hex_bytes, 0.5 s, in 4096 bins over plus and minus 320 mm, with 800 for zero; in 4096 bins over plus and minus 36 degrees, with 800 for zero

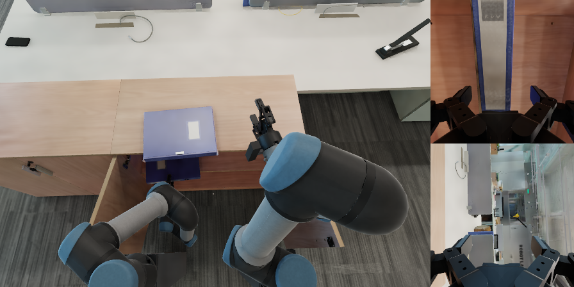R 130 704 431, -30 3 95, 5 -100 5, 85. L -271 1417 395, 2 0 100, 0 -100 0, 85. Camera 1442, 0 92 40, 100 1 0

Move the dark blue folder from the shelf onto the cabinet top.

8067F78177BD84C7530048057FB81D800800800000
